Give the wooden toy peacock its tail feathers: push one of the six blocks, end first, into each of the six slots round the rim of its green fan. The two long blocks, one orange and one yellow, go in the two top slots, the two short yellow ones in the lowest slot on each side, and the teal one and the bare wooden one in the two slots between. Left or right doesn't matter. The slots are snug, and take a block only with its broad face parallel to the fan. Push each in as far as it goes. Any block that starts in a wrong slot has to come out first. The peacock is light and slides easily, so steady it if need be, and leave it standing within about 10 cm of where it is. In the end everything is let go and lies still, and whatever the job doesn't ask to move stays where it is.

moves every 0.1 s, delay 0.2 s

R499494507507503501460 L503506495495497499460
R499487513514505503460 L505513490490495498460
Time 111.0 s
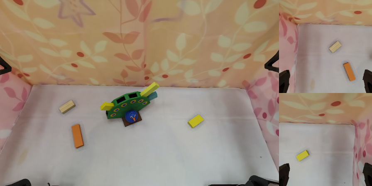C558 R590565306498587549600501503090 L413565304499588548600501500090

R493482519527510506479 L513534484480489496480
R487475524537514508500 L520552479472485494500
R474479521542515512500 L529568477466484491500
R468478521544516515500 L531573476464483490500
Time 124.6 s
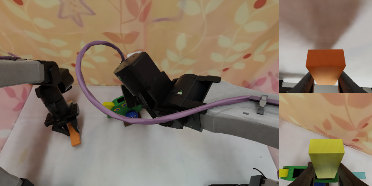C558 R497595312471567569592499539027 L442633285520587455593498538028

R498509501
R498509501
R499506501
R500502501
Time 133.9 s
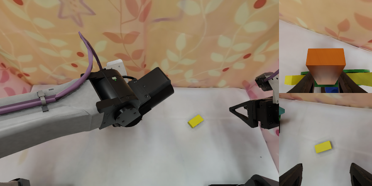C558 R576598293464579549593525528058 L486598309478570568595498532028

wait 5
L500500502
L500500503501501499490
L501501503
L502502502
L503504500
L505506498503501499490
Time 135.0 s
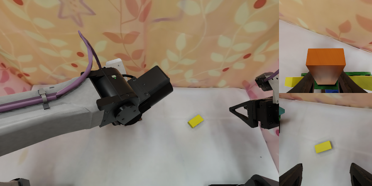C558 R576598293464579549593525528058 L485598310477570568594498533028

L504508496508500496490
L503511493514499494490
L501510493519498493490
L502507494519498491490
L502507496517497491490
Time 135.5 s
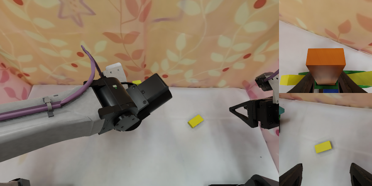C558 R576598293464579549593525528058 L485600309479563575594492534028

L502504497512498493490
L502502497510498493490
L500502496510498494490
L500504495510499494490
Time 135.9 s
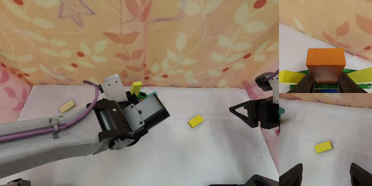C558 R576598293464579549593525528058 L486603308480554581592483534028

L500504495508499495490
L501504496505500496490
L502503496502501497490
L502503497
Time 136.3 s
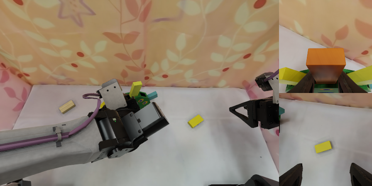C558 R576598293464579549593525528058 L485604307480548585591477534028

L502503497
L502503497
L501503497
L501503497
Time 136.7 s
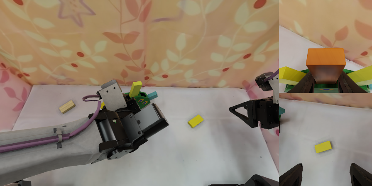C558 R576598293464579549593525528058 L485604307480547586591476534028

L501502498
L501502498
L501502499
L501502499
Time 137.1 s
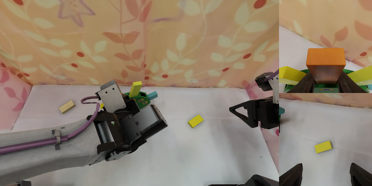C558 R576598294464579549593525528058 L485604307480546586591475534028

L501502499
L501502499
L501502499
L501502499
L501502499
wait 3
L500501499499500500522
L500501499499500500522
L500501499500500500520
L497497501503499502500
L496495502504498502500
L497494503504498502500
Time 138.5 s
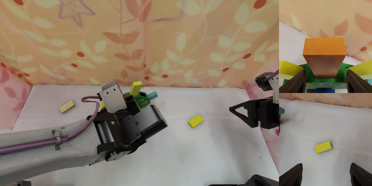C558 R576598294464579549593525528058 L486606306483550585591475533049

L496492503504498502500
L496491502504498502500
L495491497502498503500
L494490493501498503500
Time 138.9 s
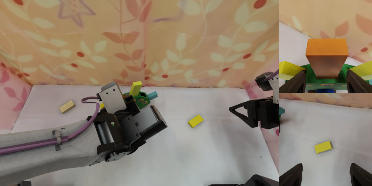C558 R576598294464579549593525528058 L486605306482549585591475534049

L496489486500499503500
L498486483499499502500
L499491477487507504500
L496498473474513505500
